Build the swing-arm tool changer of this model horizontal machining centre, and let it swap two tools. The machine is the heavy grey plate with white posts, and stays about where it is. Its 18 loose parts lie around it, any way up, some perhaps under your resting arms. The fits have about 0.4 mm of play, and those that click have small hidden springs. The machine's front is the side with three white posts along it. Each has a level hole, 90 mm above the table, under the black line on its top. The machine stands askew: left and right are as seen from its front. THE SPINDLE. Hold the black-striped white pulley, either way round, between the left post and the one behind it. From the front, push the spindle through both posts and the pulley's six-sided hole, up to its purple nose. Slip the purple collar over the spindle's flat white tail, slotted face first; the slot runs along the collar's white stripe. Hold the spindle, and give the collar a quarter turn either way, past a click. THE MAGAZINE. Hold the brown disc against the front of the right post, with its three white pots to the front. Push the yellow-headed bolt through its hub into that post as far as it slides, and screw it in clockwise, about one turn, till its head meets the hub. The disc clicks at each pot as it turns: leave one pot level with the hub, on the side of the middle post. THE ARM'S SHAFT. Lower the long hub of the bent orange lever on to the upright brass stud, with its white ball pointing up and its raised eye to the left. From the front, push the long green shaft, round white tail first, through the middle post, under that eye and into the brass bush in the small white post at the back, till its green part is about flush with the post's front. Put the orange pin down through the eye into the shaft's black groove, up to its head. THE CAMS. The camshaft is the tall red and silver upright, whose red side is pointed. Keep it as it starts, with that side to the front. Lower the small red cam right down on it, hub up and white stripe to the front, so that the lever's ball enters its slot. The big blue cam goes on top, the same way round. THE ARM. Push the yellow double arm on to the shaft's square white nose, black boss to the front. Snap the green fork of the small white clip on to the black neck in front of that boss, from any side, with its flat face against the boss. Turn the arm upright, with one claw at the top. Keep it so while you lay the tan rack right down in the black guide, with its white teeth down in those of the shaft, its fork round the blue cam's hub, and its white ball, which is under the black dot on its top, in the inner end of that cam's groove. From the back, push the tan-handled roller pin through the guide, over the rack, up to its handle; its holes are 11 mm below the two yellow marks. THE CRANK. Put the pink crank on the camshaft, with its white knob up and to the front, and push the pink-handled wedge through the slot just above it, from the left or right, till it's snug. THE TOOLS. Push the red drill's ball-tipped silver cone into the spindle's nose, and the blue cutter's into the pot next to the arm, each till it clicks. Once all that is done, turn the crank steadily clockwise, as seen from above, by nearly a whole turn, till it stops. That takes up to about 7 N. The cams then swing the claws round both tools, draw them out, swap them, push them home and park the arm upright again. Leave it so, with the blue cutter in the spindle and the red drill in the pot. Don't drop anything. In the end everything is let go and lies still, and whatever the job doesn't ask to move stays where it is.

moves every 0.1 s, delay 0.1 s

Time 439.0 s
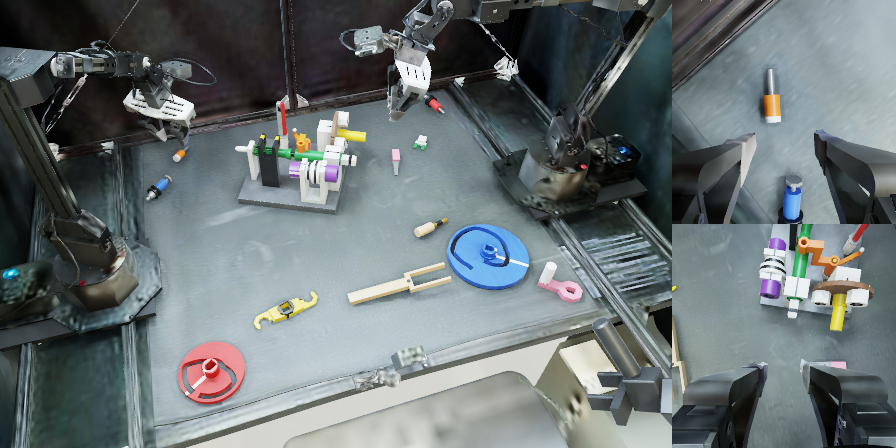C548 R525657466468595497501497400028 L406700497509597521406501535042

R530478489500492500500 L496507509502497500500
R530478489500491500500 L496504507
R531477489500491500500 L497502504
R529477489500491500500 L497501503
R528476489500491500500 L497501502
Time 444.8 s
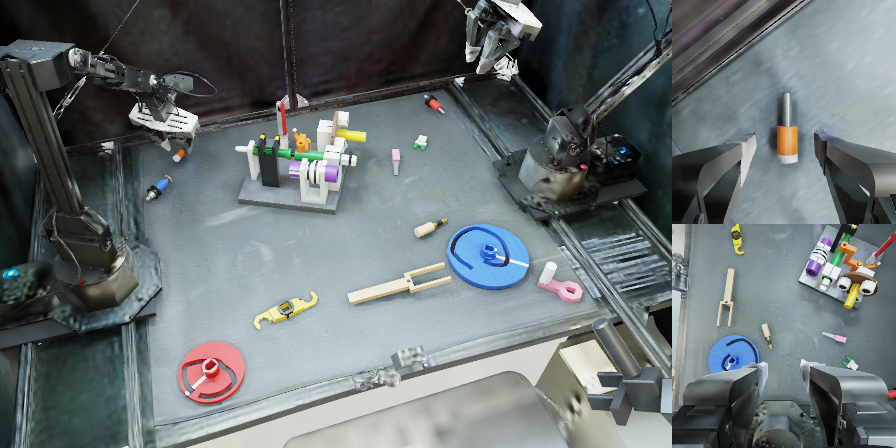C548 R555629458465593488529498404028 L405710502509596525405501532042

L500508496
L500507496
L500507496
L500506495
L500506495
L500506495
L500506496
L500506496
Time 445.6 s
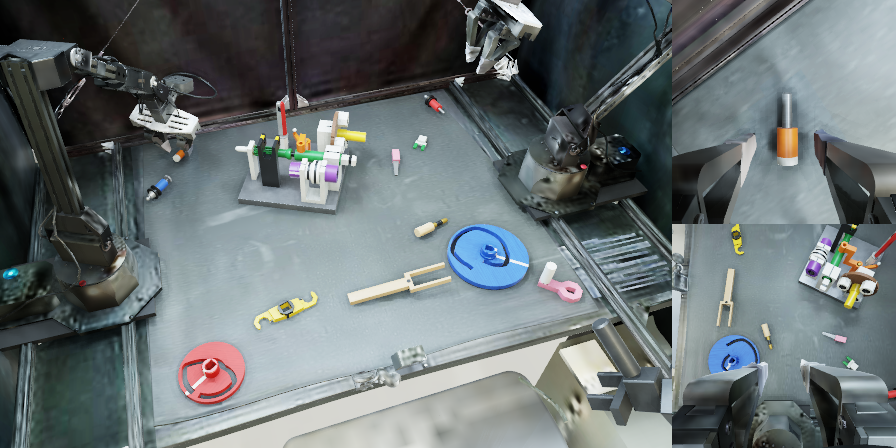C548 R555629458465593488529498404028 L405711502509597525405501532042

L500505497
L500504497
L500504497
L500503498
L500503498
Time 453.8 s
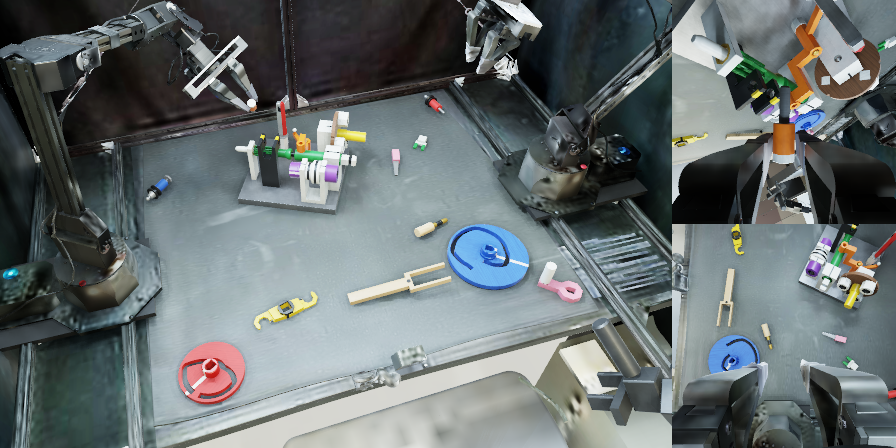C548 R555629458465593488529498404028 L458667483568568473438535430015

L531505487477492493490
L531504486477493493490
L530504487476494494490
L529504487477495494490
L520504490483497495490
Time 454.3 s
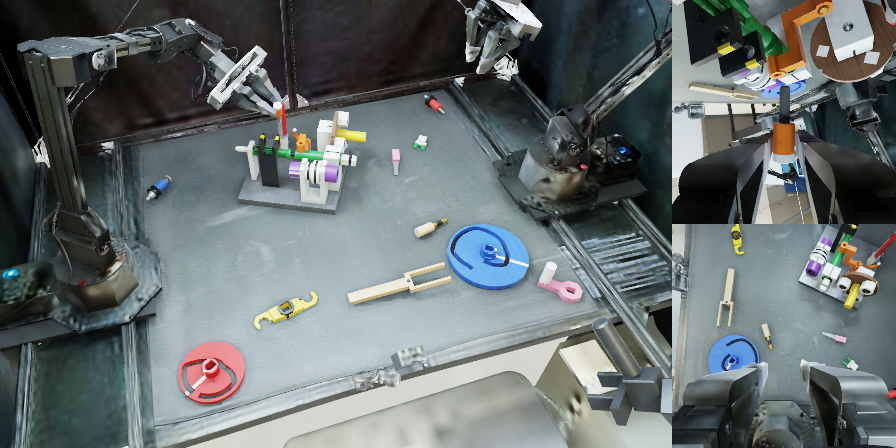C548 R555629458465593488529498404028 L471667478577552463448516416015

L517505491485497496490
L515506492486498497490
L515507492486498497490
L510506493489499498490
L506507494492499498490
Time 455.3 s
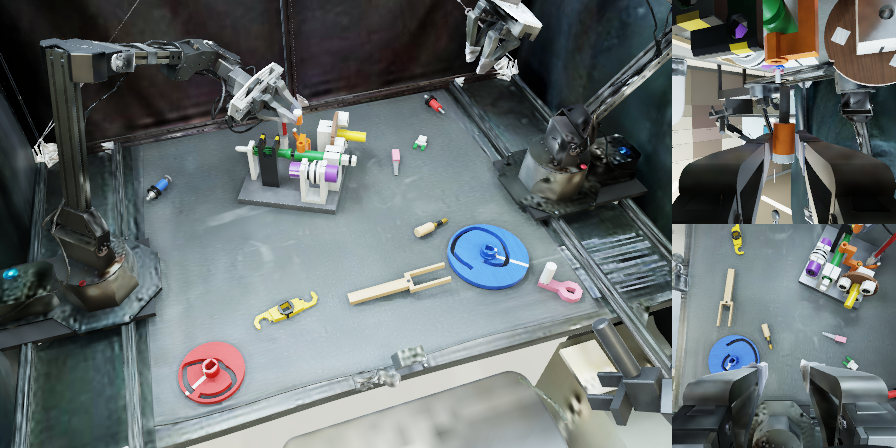C548 R555629458465593488529498404028 L479670475581539457453502412015

L500511496
L500509496
L500508496
L501507496
L501507496497500499490
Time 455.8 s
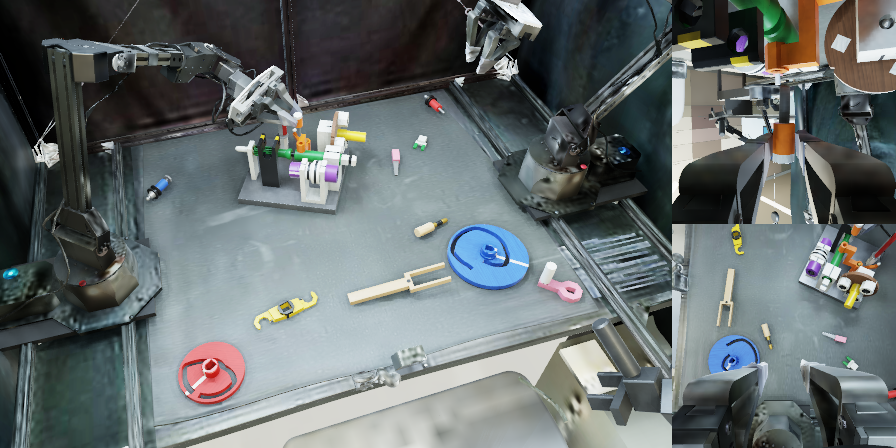C548 R555629458465593488529498404028 L479671475581540457453502412015

L500506496
L500506496497500500490
L500505496
L500505496
L499505496
L499505496497501500490
L499505496497501500490
L499505496
L500504497
L500504497
L499504497
L500504497
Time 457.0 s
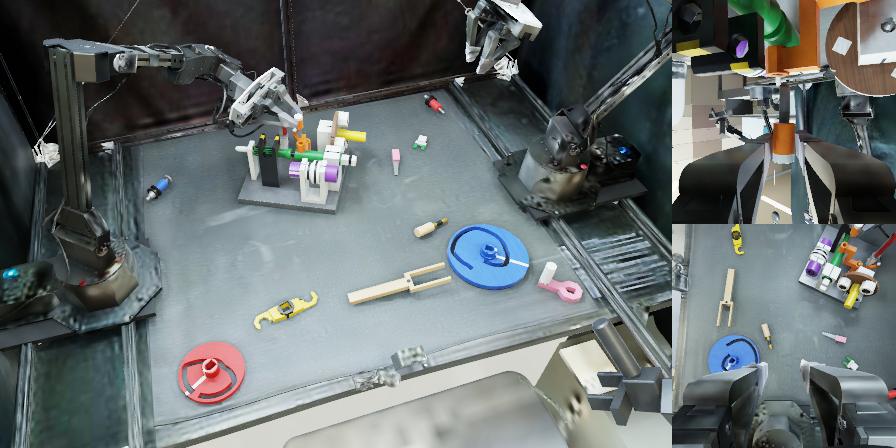C548 R555629458465593488529498404028 L479672475581539457452502412015

L500504497
L500504497
L499503497
L499503497
L500503497
L500503497
L500503498
L499503498
L499502498
L500502498
L500502498
L500503497
L501503497498499499490
L500504497
L500503498
L500502498
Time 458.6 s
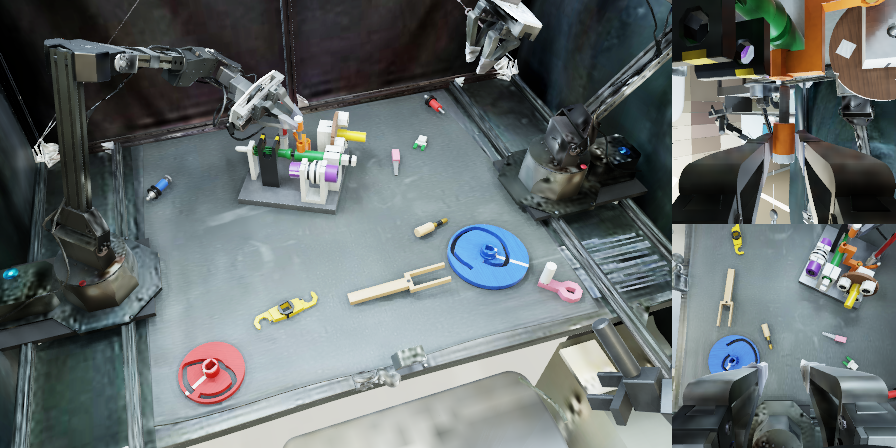C548 R555629458465593488529498404028 L479673474582538457453500412015

L500501498
L500502499
L500502499
L500502499
L500502498
L500502499
L500502498
L500502499
L500502499
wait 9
L500501500
L500502500
L500503500
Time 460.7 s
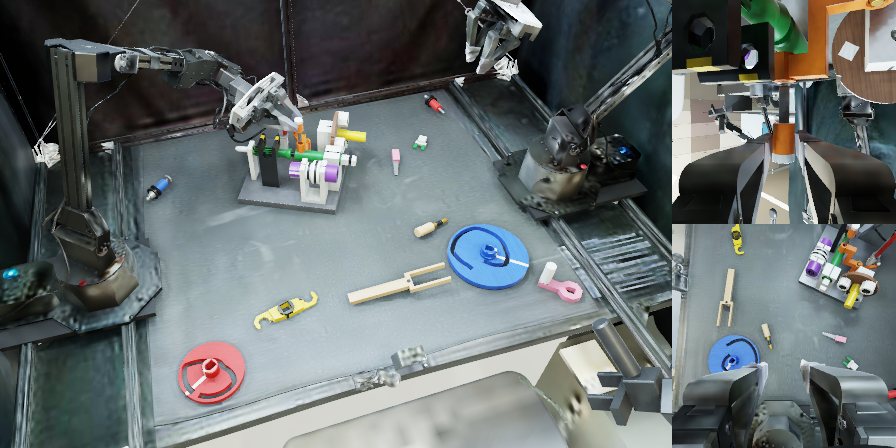C548 R555629458465593488529498404028 L479674474582537456453500412015

L500503500
hold
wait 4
L500501500
L500502500
L500503500
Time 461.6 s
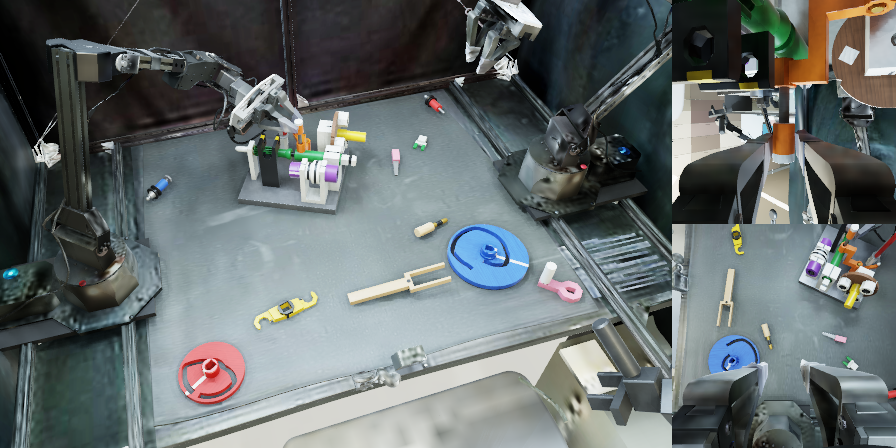C548 R555629458465593488529498404028 L479675474582537456453500412015

L500503500
L500502500
hold
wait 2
L501502500500500500507
L501504500
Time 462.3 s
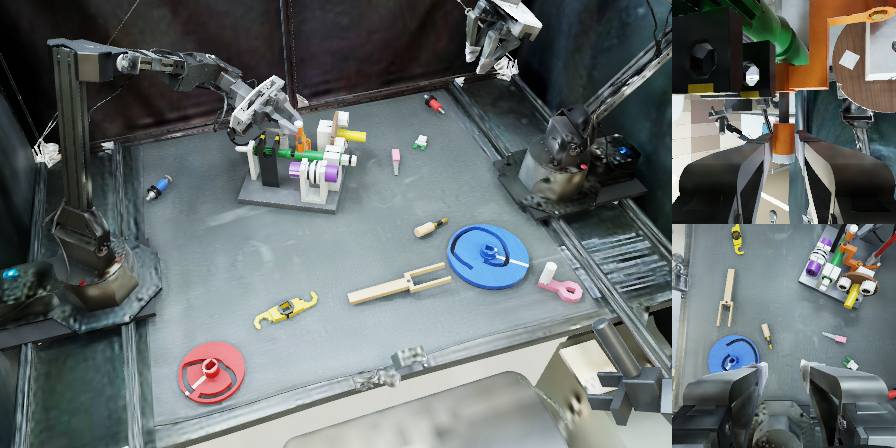C548 R555629458465593488529498404028 L479676474582537456453500412015

L500503500
L500504500
L500505501
L500504500
L500504500
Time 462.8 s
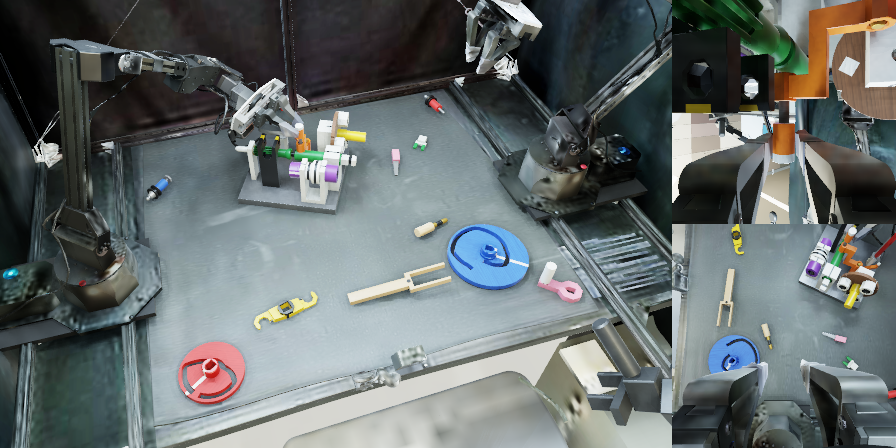C548 R555629458465593488529498404028 L479677474582537456453500412016

L500505500
L500505500
L500502500
hold
hold
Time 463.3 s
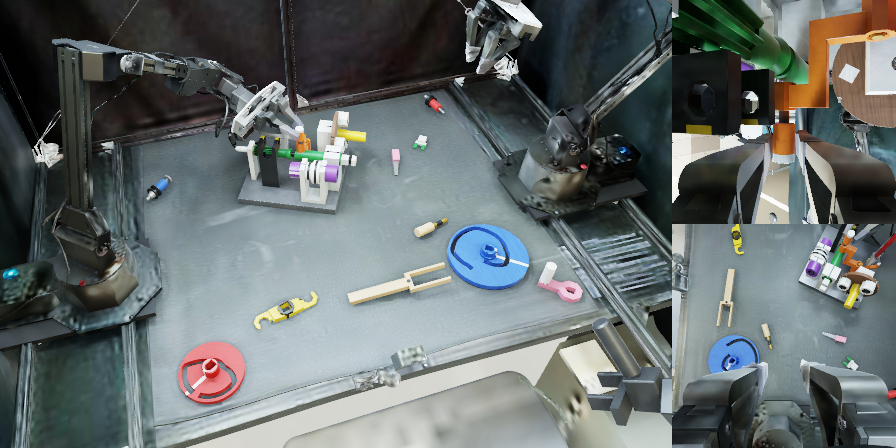C548 R555629458465593488529498404028 L479679474582537456453500412016

hold
hold
L499501500
L500502500
L500502501
L500502500
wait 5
L499500501
L497500501
L496500502
L495500502
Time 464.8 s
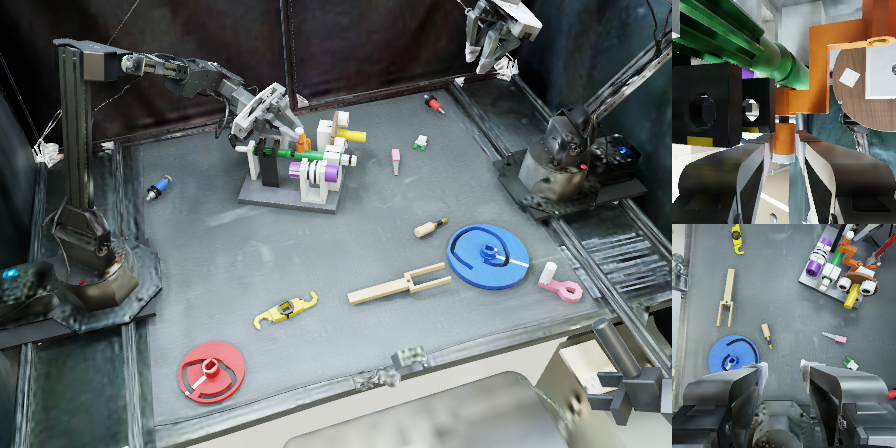C548 R555629458465593488529498404028 L479680474582537456453500412016

L496500501
L496500501
L497500501
L497500501
L497500501
L497500501
L497500501
L498499501
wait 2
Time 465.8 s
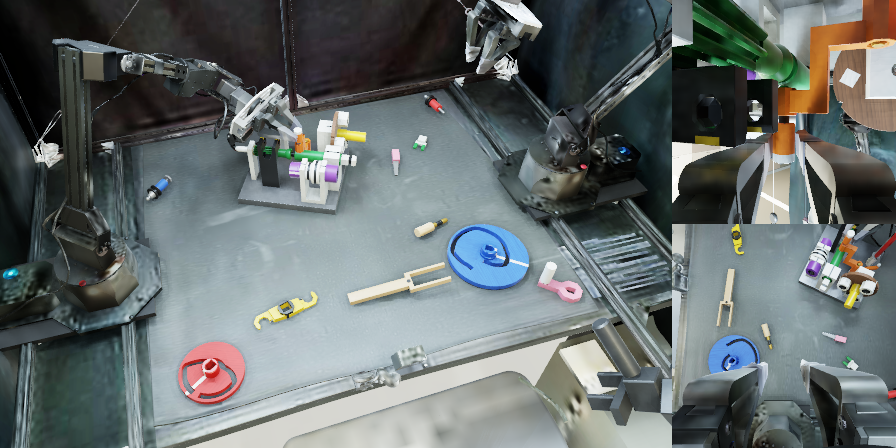C548 R555629458465593488529498404028 L478680474582537456453500412016

L497499501
L495499502
L494500502
L494500502
L495500502
L497499501
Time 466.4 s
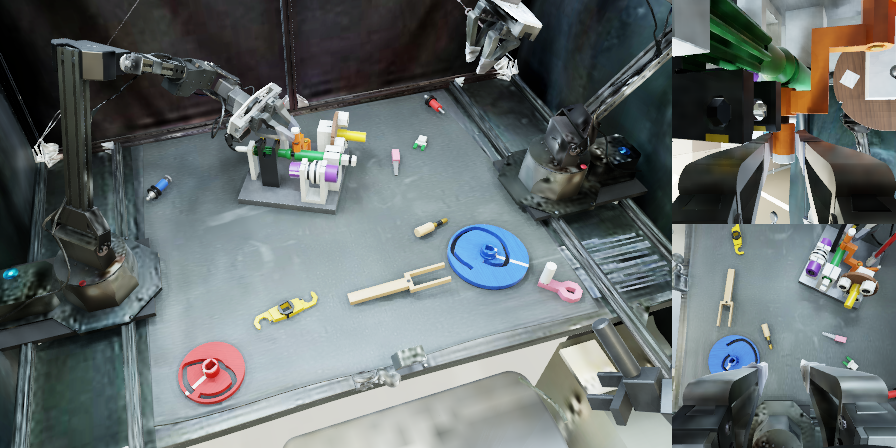C548 R555629458465593488529498404028 L477680474582537456453499412016

L498500501
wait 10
L499499501
L497499501
L498499500
hold
hold
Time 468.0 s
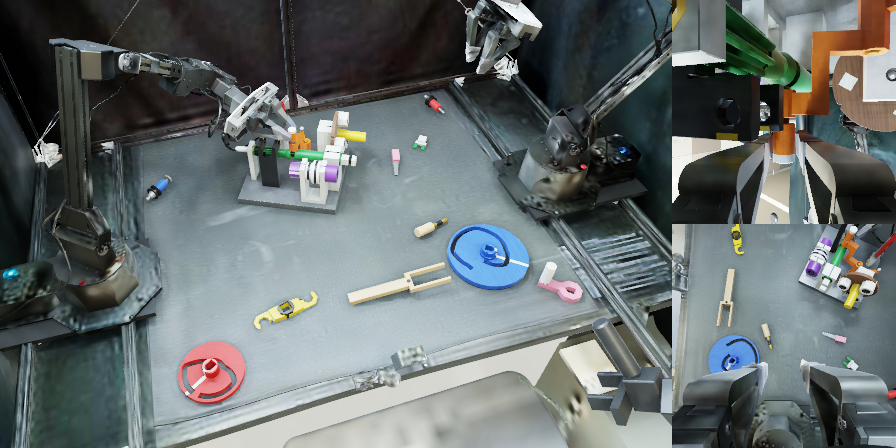C548 R555629458465593488529498404028 L475680475582538456453499412016

L502498499
L502498499
L502498499
L502498499
L502498499
L502498499
L501498499
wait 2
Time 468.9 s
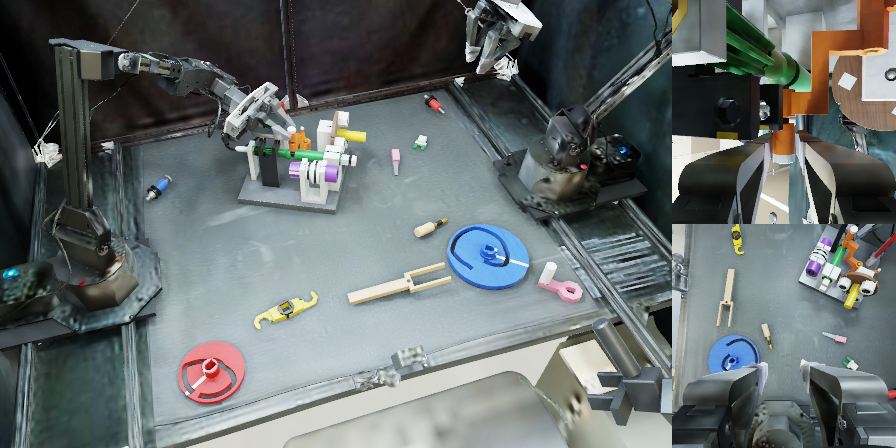C548 R555629458465593488529498404028 L475680475582537456453500412016

L500500500
L500502500
L500503500
L500504500
L501504499
L501504499
L500504500
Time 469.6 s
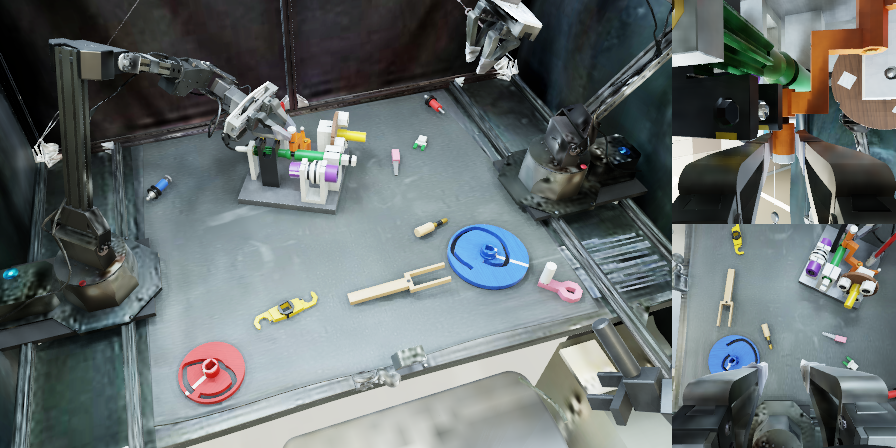C548 R555629458465593488529498404029 L475680475582537456453500412016

L500504500
L500504500
L500504500
L500504500
L500503500
L500503500
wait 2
L500503500
L500504500
L500503500
L501502500
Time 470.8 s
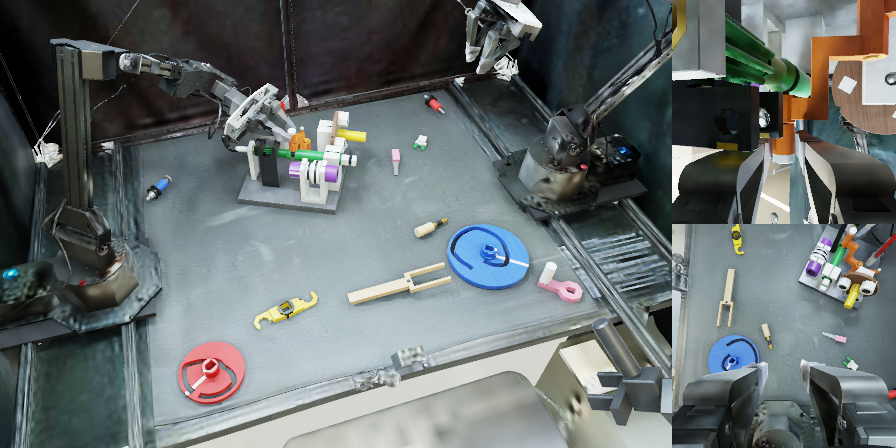C548 R555629458465593488529498404029 L475681475582537456453500412016

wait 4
L500502499
L499503499
L499503499
L499504498
L499504498
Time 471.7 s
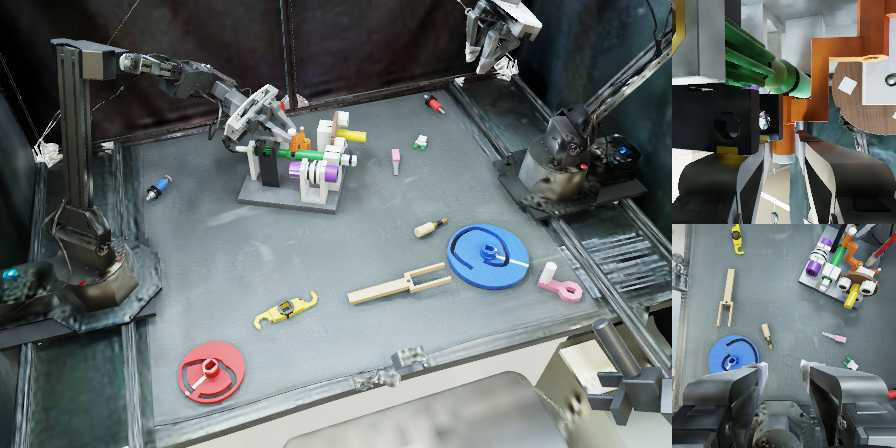C548 R555629458465593488529498404029 L475681475582537456453500412016

L498503499
L498503499
L498503499
L499503499
L499503499
L499503499
L499503498
L499503498
L500500500
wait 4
L500499500
L499500500500500500514
L499500500500500500512
L500498501500500499507
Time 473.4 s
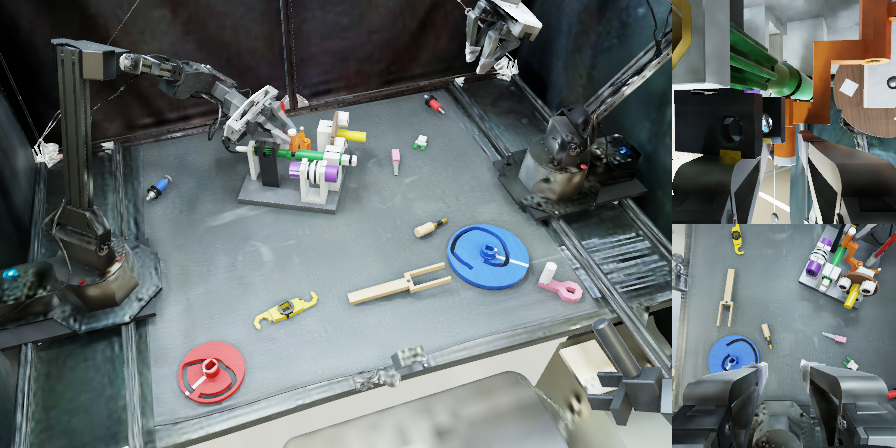C548 R555629458465593488529498404029 L475682475582537456453500412026

L500498500
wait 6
L497496502
L494495504
L490493507
L488491509
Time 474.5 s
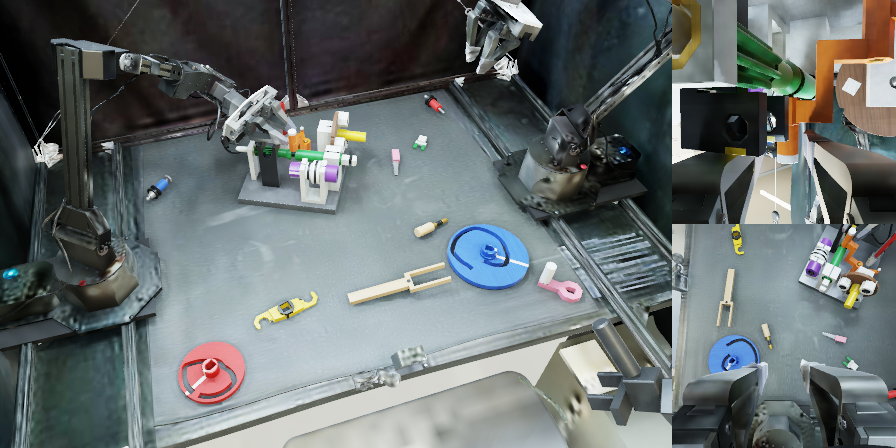C548 R555629458464593488529498404029 L473681475582536455452499412027

L486489510
L487487511
L487486511
L487486510
L490480495504504502500
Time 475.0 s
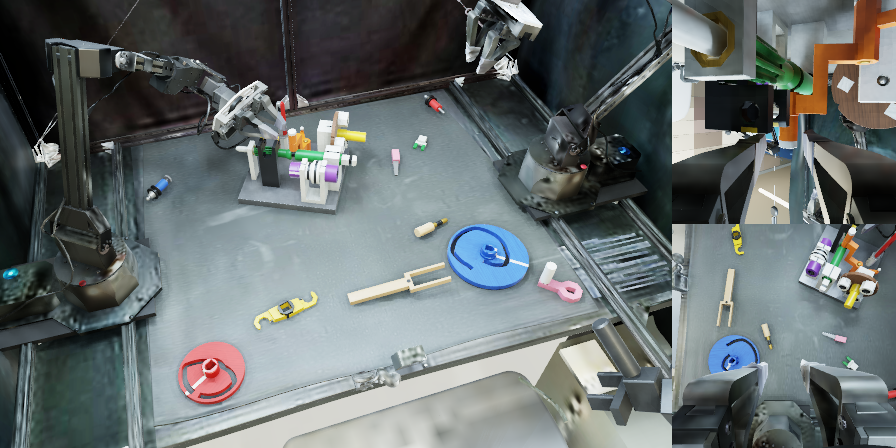C548 R555629458464593488529498404029 L467679477581537454452497412027

L492475479505509504500
L495471469505512505500
L496475461505515506526
L496480458505516506526
L495484463504514506515
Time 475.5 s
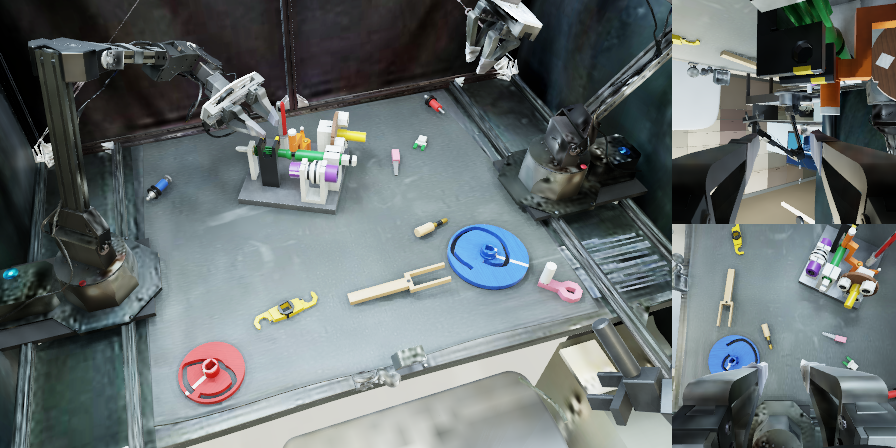C548 R555629458464593488529498404029 L464671465568546443437498423051

L494488462504514506500
L493490459505515507500
L494491464505512506500
L495494463506513505500
L493497461506515505500
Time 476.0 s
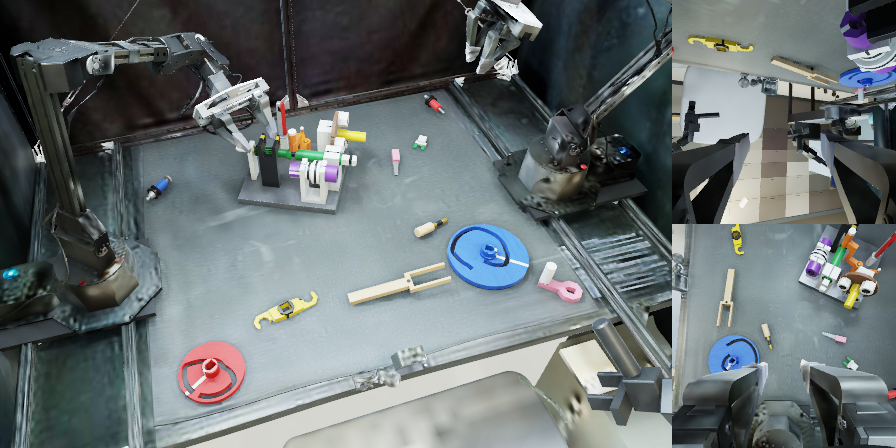C548 R555629458464593488529498404029 L461668449552555434423496436052

L494497467505513504500
L493498465506514504500
L492499462507515504500
L494499466507514503500
L494499465507514503500
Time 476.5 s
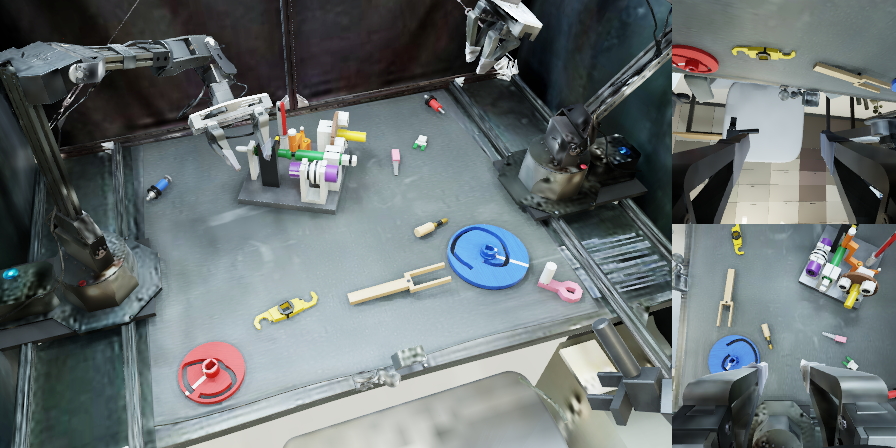C548 R555629458464593488529498404029 L458667435534563430412496453052

L492500463508515503500
L493499467507513503500
L493500466507514502500
L493501463508514502500
L494501467507513502500
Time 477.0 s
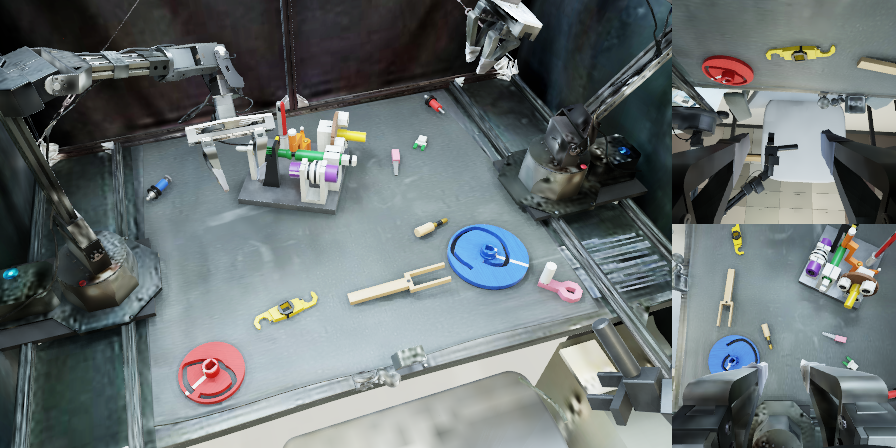C548 R555629458464593488529498404029 L455667421519570431405496470052

L494501465508513502500
L493501464509514502500
L494501468508513501500
L494501466508513501500
L493502465509513501500
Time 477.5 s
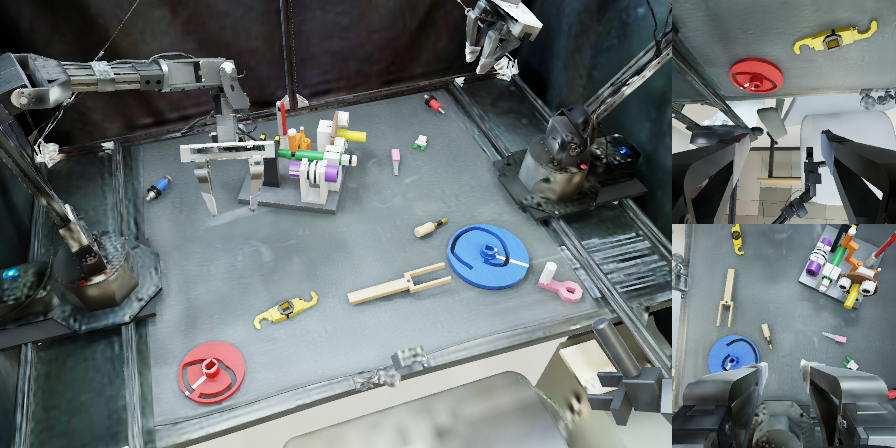C548 R555629458464593488529498404029 L453667407504578437401497489052

L493502467508512500500
L493503466508513500500
L494504465508513499500
L495504468507512499500
L495510468507512499500
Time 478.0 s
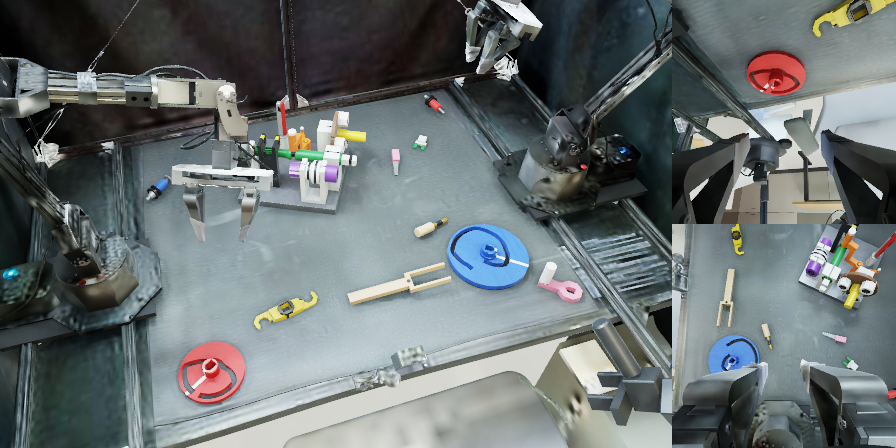C548 R555629458464593488529498404029 L450668391493584446400498510052

L494516468507512498500
L496515474506510498500
L497520475505510498500
L497526476506509498500
L497527477505508498500
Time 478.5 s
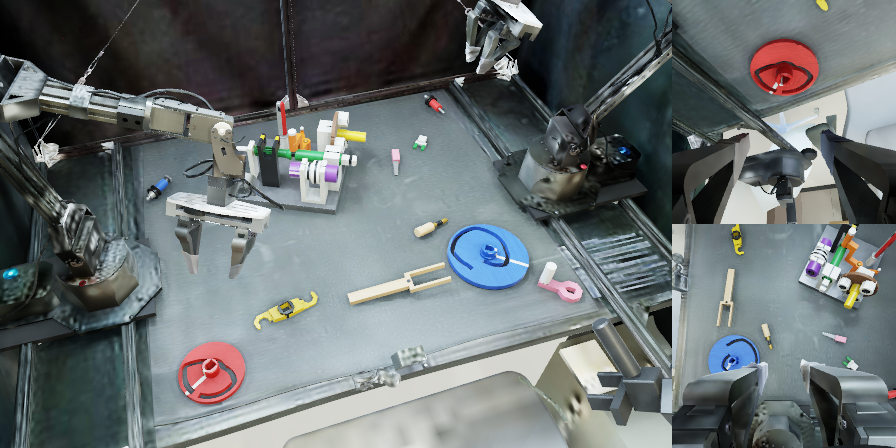C548 R555629458464593488529498404029 L448676378488589455404500526052

L497531478505508498500
L497536480505508499500
L497538481504508499500
L497536482504508498500
L497533485504507498500
